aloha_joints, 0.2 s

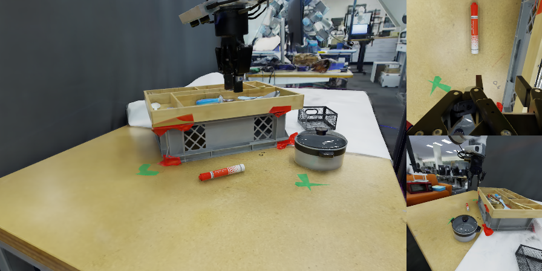R joints 20 28 -16 -99 9 124 119, 649 71 207, -3 0 -100, 87 -50 -3, 46. Camera 311 581 312, 61 -71 -35, -77 -64 -4
[0.354, 0.487, -0.280, -1.735, 0.155, 2.165, 2.075, 0.52]

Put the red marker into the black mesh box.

[0.406, 0.558, -0.241, -1.797, 0.166, 2.327, 2.129, 0.52]
